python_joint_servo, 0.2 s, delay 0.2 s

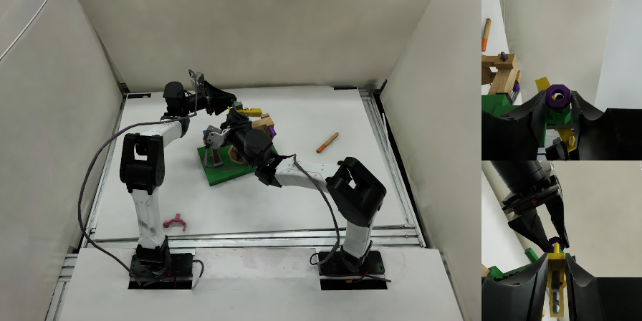R joints 51 105 67 43 17 -67, 405 71 286, 83 56 8, 17 -39 91, 18. L joints -8 122 85 39 61 -94, 491 72 265, 37 -93 1, 3 3 100, 28. Camera -191 23 964, 53 2 -85, -1 -100 -3
right.servo_j([0.884, 1.838, 1.167, 0.755, 0.298, -1.161])
right.gripper.move(0.018)
left.servo_j([-0.142, 2.135, 1.482, 0.674, 1.059, -1.642])
left.gripper.move(0.028)

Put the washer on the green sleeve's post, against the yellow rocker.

right.gripper.move(0.000)
left.servo_j([-0.145, 2.128, 1.473, 0.694, 1.059, -1.641])
left.gripper.move(0.000)
